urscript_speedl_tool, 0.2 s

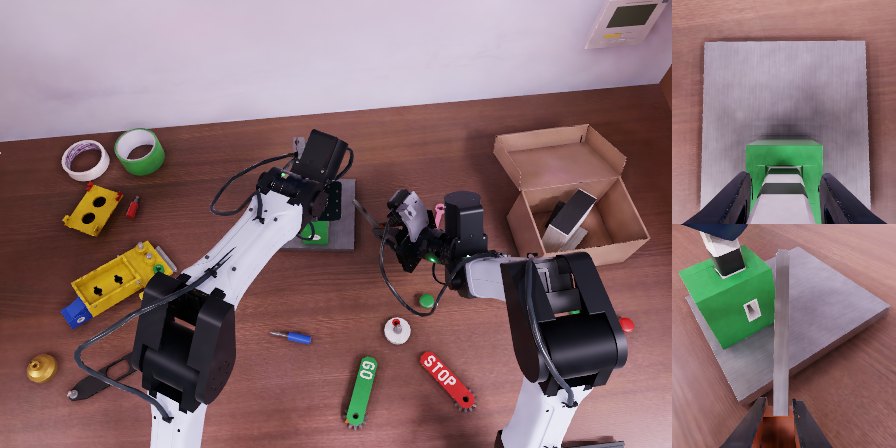R 66 852 435, -76 44 48, 57 11 81, 14. L -57 809 474, 1 87 49, 100 1 -3, 33. Camera 919, -2 88 47, 100 2 0

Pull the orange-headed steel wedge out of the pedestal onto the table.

speedl(in_tool([-0.091, -0.035, -0.075, -0.12, -0.93, 0.06]), a=5) # right
rq_move(255) # right
speedl(in_tool([0.000, 0.000, -0.004, 0.00, 0.00, 0.00]), a=5) # left
rq_move(163) # left
